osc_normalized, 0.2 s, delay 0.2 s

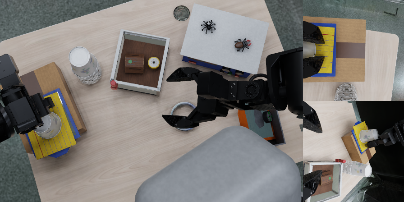R 310 -34 212, 32 69 -64, 91 -42 0, 81. L 405 279 105, 20 2 -98, 12 -99 0, 26. Camera 157 50 1233, 15 -5 -99, -31 -95 0

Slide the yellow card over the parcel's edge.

[0.000, 0.000, 0.000, 0.000, 0.000, 0.000, -0.77, 0.011, 0.003, 0.023, 0.000, 0.000, 0.000, 0.46]
